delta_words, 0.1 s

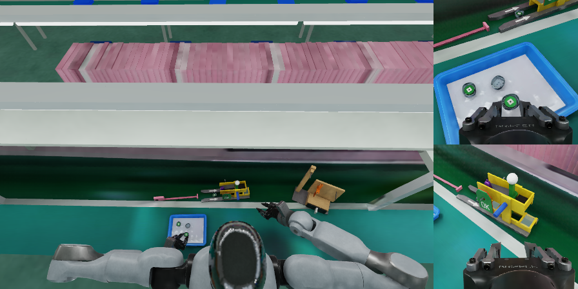R 216 1197 421, -42 74 52, 78 0 63, 37. L -197 1340 306, 28 76 58, 90 0 -43, 28. Camera 1383, -1 82 57, 100 2 0

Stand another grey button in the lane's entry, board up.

R right 0 open 1 L right 11 up 26 away 19 ccw 1 close 4
